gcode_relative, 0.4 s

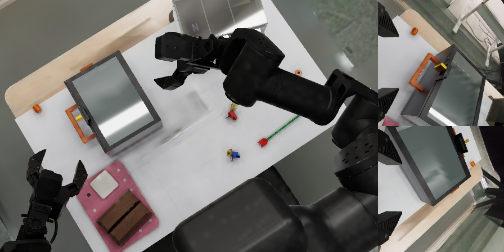R 476 -103 161, 38 44 -81, 82 -57 8, 78. L 415 227 112, 61 -37 -70, -72 -62 -30, 83. Camera 145 22 1338, 14 -9 -99, -54 -84 0

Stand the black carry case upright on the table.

T1 G91 G1 X3.5 Y46.9 Z-2.2 A-0.1 B0.2 C7.7 S77.6
T2 G91 G1 X-10.4 Y-2.4 Z-1.1 A3.4 B0.3 C-7.8 S81.6
